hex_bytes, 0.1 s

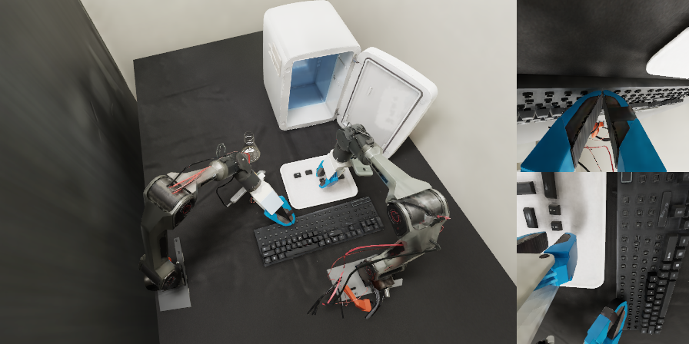R 218 905 461, 0 100 4, 22 4 -97, 28. L 95 924 310, 56 73 -38, 73 -22 65, 0. Camera 955, -1 88 48, 100 2 0

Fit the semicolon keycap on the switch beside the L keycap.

80B7FB8157F07FD801C90800800800800800800FFF
